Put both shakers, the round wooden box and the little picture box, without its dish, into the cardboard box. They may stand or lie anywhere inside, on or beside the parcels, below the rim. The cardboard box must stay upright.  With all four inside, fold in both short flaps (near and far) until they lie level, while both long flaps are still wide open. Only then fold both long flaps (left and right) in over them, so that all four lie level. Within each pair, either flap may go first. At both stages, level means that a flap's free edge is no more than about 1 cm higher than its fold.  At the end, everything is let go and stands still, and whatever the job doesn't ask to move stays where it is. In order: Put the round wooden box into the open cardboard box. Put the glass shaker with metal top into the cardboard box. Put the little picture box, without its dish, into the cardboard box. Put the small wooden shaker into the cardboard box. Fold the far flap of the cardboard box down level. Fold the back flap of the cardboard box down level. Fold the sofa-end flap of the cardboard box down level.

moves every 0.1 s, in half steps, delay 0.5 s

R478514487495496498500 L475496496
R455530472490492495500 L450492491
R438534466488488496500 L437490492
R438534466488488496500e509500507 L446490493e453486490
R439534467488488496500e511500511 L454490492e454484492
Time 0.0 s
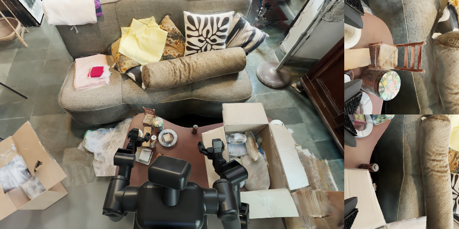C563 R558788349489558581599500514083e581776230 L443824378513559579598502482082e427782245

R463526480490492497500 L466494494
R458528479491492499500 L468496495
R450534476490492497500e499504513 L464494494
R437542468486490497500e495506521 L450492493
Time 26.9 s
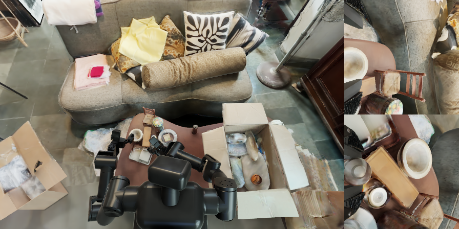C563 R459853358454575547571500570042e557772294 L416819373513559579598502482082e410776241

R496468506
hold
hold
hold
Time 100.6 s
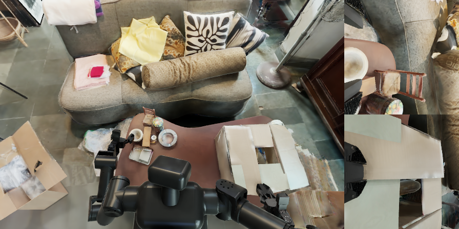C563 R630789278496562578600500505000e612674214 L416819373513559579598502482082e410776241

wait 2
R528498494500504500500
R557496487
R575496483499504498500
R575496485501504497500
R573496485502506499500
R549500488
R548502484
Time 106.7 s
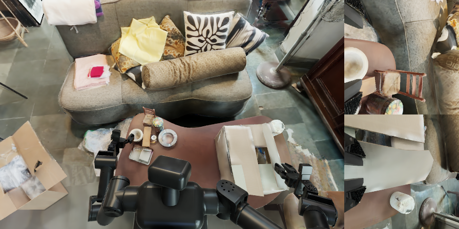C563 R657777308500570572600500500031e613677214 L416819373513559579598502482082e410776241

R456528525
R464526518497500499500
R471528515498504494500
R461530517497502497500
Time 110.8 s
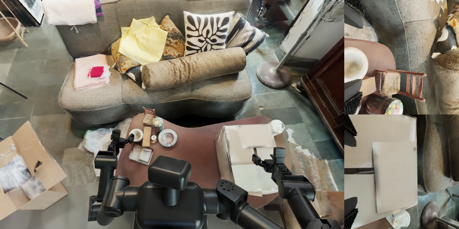C563 R636776322505574567600494499083e612673215 L416819373513559579598502482082e410776241

hold
hold
hold
hold
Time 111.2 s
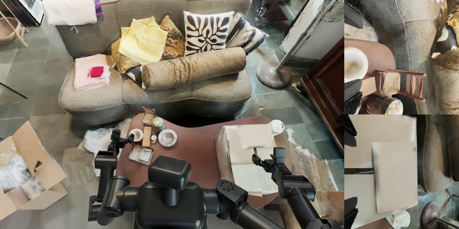C563 R636776322505574567600494499083e612673216 L416819373513559579598502482082e410776241

done
